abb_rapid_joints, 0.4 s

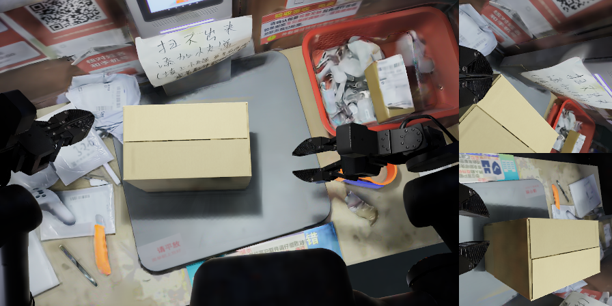R joints 22 -38 -6 -149 9 47 78, 267 -140 276, 11 68 -72, 98 -18 -2, 31. L joints -3 35 10 -137 -19 67 -87, 411 248 343, 40 -59 -70, -82 -57 1, 0. Camera 152 25 1181, 18 -3 -98, -18 -98 0
T_ROB_R: MoveAbsJ [21.5,-38.2,-5.5,-148.6,8.7,46.5,77.8], vmax, fine, tool0;
T_ROB_R: g_MoveTo 30.6;
T_ROB_L: MoveAbsJ [-3.4,35.1,9.6,-136.6,-18.7,67.2,-87.5], vmax, fine, tool0;
T_ROB_L: g_MoveTo 0.0;

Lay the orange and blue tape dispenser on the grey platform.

T_ROB_R: MoveAbsJ [31.3,-43.0,-10.6,-140.9,14.5,38.7,75.6], vmax, fine, tool0;
T_ROB_R: g_MoveTo 56.1;
T_ROB_L: MoveAbsJ [-2.9,36.4,10.0,-136.7,-16.7,67.4,-85.9], vmax, fine, tool0;
